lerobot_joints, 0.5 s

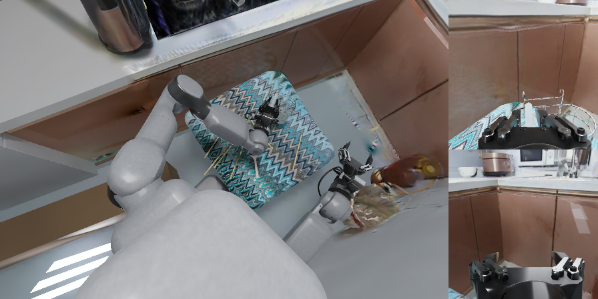R joints -56 82 29 97 5 -27 -7, 657 -198 274, 95 14 -27, 15 -99 0, 88. L joints 3 -61 75 -82 -85 -30 -74, 640 211 164, 87 34 -35, 36 -93 0, 24. Camera 100 9 1148, 19 19 -96, 71 -71 0
{"right_j1.pos": -56.4, "right_j2.pos": 82.4, "right_j3.pos": 29.2, "right_j4.pos": 97.0, "right_j5.pos": 5.0, "right_j6.pos": -26.6, "right_j7.pos": -7.5, "right_grip.pos": 100, "left_j1.pos": 3.1, "left_j2.pos": -60.5, "left_j3.pos": 75.0, "left_j4.pos": -82.2, "left_j5.pos": -85.2, "left_j6.pos": -29.5, "left_j7.pos": -73.7, "left_grip.pos": 27}

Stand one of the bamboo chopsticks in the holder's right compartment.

{"right_j1.pos": -56.4, "right_j2.pos": 82.4, "right_j3.pos": 29.2, "right_j4.pos": 97.0, "right_j5.pos": 5.0, "right_j6.pos": -26.6, "right_j7.pos": -7.5, "right_grip.pos": 100, "left_j1.pos": 0.5, "left_j2.pos": -56.8, "left_j3.pos": 67.2, "left_j4.pos": -94.9, "left_j5.pos": -98.5, "left_j6.pos": -18.5, "left_j7.pos": -79.9, "left_grip.pos": 28}
